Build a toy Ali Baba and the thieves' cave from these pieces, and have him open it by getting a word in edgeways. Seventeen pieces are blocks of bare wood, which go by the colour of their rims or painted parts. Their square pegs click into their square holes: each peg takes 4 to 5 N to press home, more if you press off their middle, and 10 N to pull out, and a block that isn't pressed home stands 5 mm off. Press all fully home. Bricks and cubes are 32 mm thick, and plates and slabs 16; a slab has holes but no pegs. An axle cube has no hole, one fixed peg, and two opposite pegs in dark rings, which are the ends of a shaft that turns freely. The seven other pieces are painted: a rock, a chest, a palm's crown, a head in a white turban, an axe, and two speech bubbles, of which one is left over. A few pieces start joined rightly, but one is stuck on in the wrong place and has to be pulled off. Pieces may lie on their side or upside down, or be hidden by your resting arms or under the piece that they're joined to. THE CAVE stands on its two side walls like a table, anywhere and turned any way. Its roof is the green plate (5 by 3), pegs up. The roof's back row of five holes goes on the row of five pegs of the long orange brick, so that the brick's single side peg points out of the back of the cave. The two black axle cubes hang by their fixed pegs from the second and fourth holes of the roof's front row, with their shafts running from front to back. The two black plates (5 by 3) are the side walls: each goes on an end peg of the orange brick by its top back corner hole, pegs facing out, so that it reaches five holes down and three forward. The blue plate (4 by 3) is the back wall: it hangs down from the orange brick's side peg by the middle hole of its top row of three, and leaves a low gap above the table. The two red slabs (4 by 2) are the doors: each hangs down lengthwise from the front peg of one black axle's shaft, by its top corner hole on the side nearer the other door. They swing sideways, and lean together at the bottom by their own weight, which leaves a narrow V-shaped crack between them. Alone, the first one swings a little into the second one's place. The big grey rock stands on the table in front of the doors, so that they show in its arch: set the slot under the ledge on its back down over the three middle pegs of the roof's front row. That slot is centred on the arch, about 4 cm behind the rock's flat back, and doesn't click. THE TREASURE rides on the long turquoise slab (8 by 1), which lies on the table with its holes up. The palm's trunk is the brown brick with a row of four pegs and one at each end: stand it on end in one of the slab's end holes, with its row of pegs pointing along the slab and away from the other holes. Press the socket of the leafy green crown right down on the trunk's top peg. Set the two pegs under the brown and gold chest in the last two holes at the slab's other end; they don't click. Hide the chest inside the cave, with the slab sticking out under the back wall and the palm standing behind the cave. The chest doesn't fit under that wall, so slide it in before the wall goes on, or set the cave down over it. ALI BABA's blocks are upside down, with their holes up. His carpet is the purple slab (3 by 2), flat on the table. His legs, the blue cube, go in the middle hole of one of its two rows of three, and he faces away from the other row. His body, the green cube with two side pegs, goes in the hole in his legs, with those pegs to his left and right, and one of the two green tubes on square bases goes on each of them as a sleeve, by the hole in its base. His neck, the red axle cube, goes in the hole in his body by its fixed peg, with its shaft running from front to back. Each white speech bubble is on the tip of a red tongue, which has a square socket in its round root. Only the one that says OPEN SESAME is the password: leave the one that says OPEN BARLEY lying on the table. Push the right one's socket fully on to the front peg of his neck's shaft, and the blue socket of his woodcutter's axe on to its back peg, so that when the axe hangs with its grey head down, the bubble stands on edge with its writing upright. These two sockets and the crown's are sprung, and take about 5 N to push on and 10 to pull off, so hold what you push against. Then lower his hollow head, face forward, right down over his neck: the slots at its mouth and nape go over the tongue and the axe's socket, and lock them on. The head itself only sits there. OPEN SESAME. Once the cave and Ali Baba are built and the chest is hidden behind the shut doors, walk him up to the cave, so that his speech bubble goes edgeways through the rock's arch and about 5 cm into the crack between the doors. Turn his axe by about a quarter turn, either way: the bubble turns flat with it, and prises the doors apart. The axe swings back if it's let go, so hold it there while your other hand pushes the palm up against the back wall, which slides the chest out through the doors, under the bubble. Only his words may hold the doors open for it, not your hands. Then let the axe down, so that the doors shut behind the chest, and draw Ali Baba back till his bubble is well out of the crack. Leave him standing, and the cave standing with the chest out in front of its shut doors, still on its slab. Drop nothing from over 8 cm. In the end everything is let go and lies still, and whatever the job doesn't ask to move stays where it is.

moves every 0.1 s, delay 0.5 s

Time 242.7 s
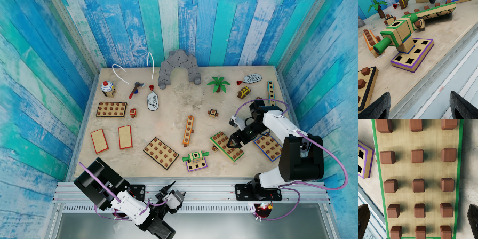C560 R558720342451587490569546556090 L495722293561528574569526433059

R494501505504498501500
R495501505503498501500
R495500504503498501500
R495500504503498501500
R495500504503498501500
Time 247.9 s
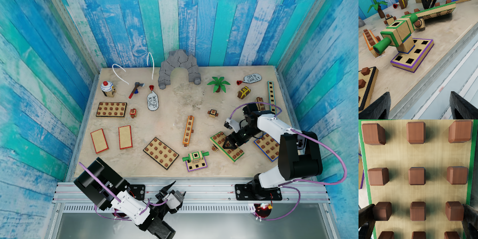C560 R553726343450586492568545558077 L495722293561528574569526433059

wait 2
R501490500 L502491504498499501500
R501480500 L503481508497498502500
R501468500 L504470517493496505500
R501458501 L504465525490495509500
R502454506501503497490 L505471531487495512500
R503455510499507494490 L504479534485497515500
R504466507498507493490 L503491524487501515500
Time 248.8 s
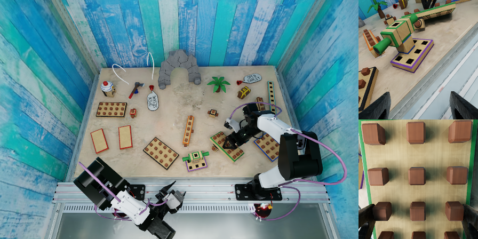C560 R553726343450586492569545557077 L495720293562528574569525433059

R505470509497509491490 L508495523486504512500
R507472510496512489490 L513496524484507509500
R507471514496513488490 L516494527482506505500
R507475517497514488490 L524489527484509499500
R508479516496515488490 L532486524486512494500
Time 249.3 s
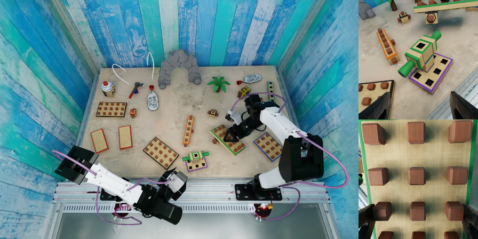C560 R553712348452588496572542555077 L496708308549543576578519440059

R508481516497515487490 L536483527487513490500
R508485512498512490490 L535480517491513488500
R508486513499512490490 L537478519494514487500
R508488516499514489490 L537479523497514486500
R507486521501515488490 L537478533498513485500
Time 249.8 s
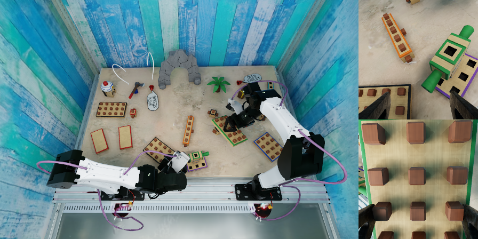C560 R553704355460592499582536545077 L495710321540560569577519439059

R506488517502512491490 L534475526500511485500
R507490517502513491490 L535472526502513484500
R507492520502514490490 L533471531505513483500
R506492526503515489490 L532471540506513483500
R506493521503512491490 L529471531506511485500
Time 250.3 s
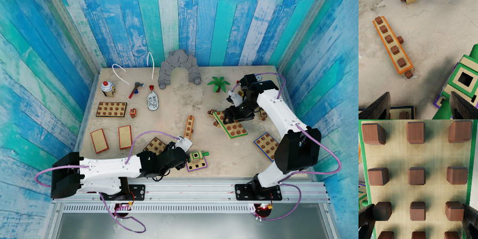C560 R554700362471596502592528529077 L500710335545566560575508434059

R507494521504513491490 L529469531508513484500
R506496524505515490490 L527468535510513484500
R504497530506516489490 L524471545512512484500
R505496525506513491490 L523471534511511486500
R505498528508514491490 L523470533513512485500
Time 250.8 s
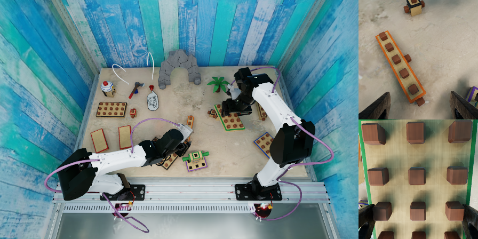C560 R553699369478597506596521517077 L502711346551564557573503432059

R505500533509517491490 L521470536515513485500
R502500537510516491490 L519473538514511486500
R501506542512518491490 L515477541515511487500
R501508542512519490490 L517476539517512487500
R503503535512515492490 L517474531516511488500
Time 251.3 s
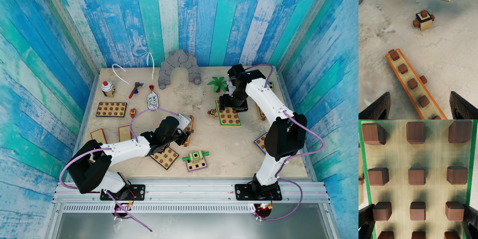C560 R553701375488599507599512500077 L504711359558559556569501428059

R502503534512514492490 L517475526515510489500
R503501532512513493490 L518474522515510489500
R503501531512512493490 L516476522514509490500
R503502529511511494490 L513478520513508491500
R504500525511509494490 L514476517512508491500
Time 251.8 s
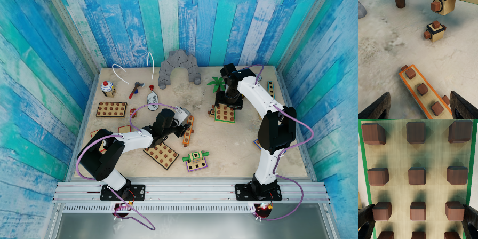C560 R550708385498599512598504482077 L502716373562553557567502426059

R504497524511508494490 L515475515512508491500
R503496522510507494490 L514475514511507492500
R504494519509505495490 L513476511510507492500
R505495517508504495490 L513475509509506492500
R506495516508503496490 L512475509509506492500
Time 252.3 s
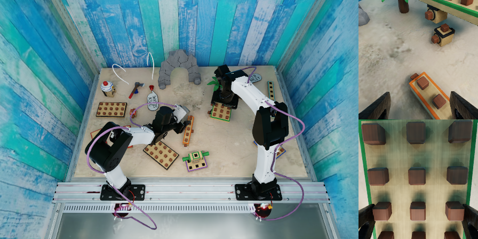C560 R550713390503599516596501471077 L503718378565549558564505423059

R506497515508502496490 L512475508509506493500
R506499514507502496490 L512476508508506493500
R507499512506501495490 L512476508508506493500
R508499509505501495490 L512477508508506493500
R508499508505501495490 L511477507508506493500
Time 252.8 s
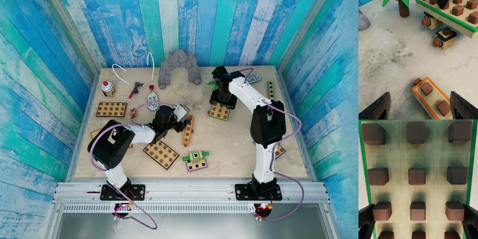C560 R549715392505598518594501466077 L504718379566547558563506423059

R508498508505501495490 L511478507508506493500
R508497508505501495490 L511478507508506493500
R508496508505501495490 L511478507508506493500
R508496508505501495490 L511478507508506493500
R508496508505501495490 L511478507507506493500
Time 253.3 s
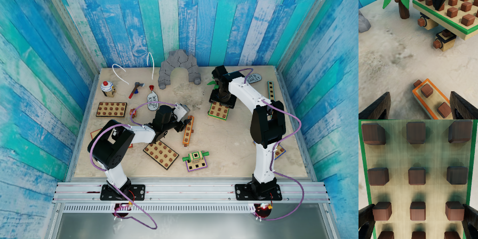C560 R548716394505598520594503466077 L504717380567546558563506423059

R507496507504501495490 L510479506507505494500
R505496505503501496490 L508483504506504495500
R504497504503501497490 L507487502505503496500
R503497504502501498490 L506488502504502496500
R503497503 L505489502503502497500
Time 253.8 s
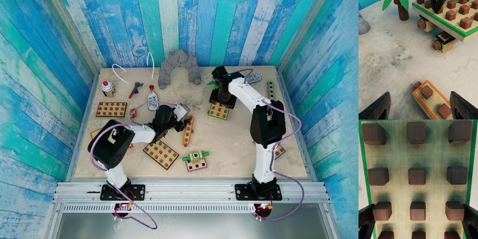C560 R549716395506597522594502466077 L505716380569544558562506422059

R502497503 L505490502503502497500
R502497503 L505490502503502497500
R503497503 L505490502503502497500
R502497503 L505490502503502497500
R502497503 L505490502503502497500
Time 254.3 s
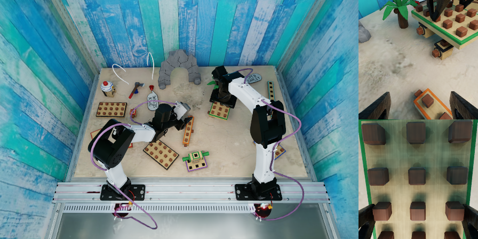C560 R550716395508597523594500466077 L506714381570542558561507421059

R502497503 L505491502503502497500
R502497503 L503493501502502498500
R502497503 L502496501
R502497503
R501497503
R501497502
R500497502
R500498502
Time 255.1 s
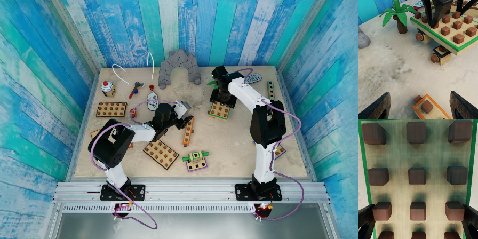C560 R550716395508597523594500465077 L507712381572539557560507420059

R499498502
R499500501
R498504501
R498505500
R499507500
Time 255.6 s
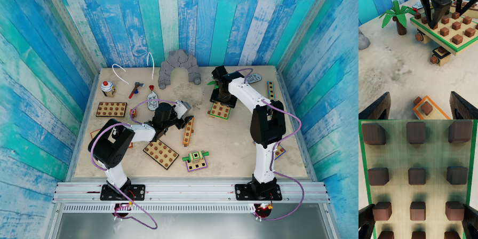C560 R551716396510597523594499465077 L507712382572539557559507420059

R499509499
R500509499
R500509499
R500507499
R499504499
R499504499
R500504499
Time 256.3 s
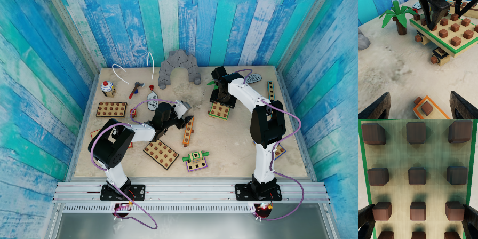C560 R550717396509597524594500465077 L507712382572539557559507420059

R500504499
R500504498
R500504498
R500504498
R500504498
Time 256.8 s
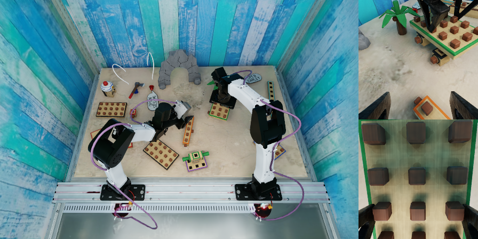C560 R550718396509596525594500465077 L507712382572539557559507420059

R500504498
R500503499
hold
hold
hold
R500502499
R500503499500500501490
R500503499
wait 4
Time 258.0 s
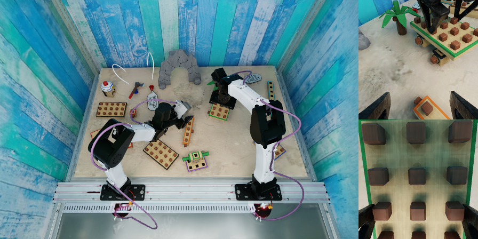C560 R550719396509597524594500465077 L507712382572539557559507420059

hold
hold
R500500499
R501501499499500500490
R500502499
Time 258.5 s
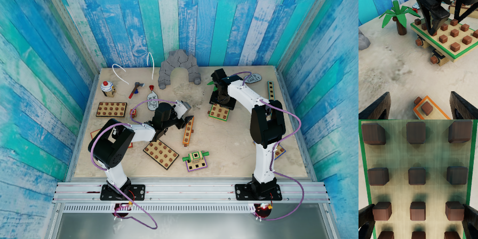C560 R550720396509597524594500465077 L507712382572539557559507420059

R500502500
R501503499
R501504499498500499490
R500504499
R500504500
R501503500
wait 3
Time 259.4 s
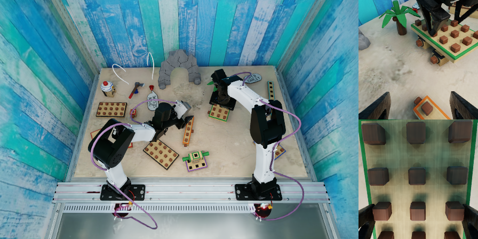C560 R550720395509597524594500465077 L507712382572539557559507420059

R501503498
R502506496
R503508494
R504511492499500498490
R505513490498500498490
R505513488497500497490
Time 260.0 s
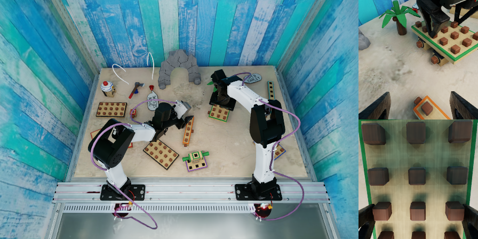C560 R550721395510597523594499465077 L507712382572539557559507420059

R506516487496500496490
R507518485494500496490
R507518485494500496490
R508520484493499496490
R508523482492499495490
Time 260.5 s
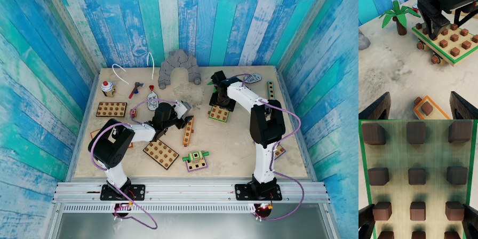C560 R550723395509597524594500465077 L507712382572539557559507420059

R508524482491499495490
R509526480490499494490
R510529479490499494490
R510530479490499494490
R510529479490499494490
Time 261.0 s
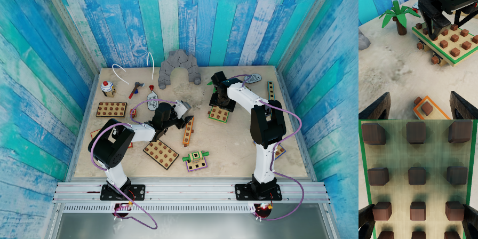C560 R550723395509596525594500465077 L507712382572539557559507420059

R510529479489499494490
R510530479489499494490
R510529479489499494490
R510529479489499494490
R510529479489499494490
R509529479489499494490
R509529479489499494490
R510529479489499494490
R510529479489499494490
R509529479489499494490
R510529479489499494490
R507521485492499496490
R504512491496500497490
R502506495498500498490
R501501499499500499490
R501501498
R501501498
R501501498
R501501498
R501501499
R501501499
R501501499
R501501499
hold
hold
R501501499
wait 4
